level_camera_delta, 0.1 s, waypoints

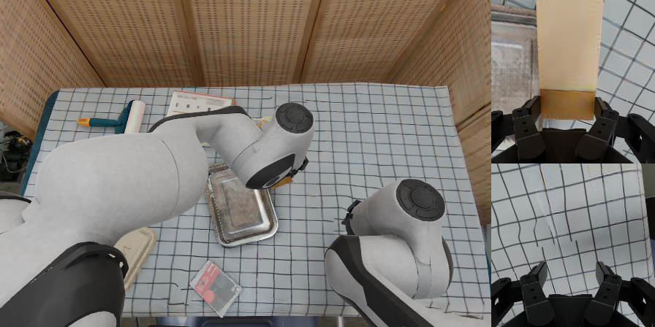R 255 741 105, -1 100 -2, -25 -2 -97, 60. L 102 777 271, 3 100 0, 94 -3 34, 63. Camera 870, 1 93 37, 100 -1 0

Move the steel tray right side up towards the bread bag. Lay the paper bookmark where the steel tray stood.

R504494503503498498501 L549528535500497504490
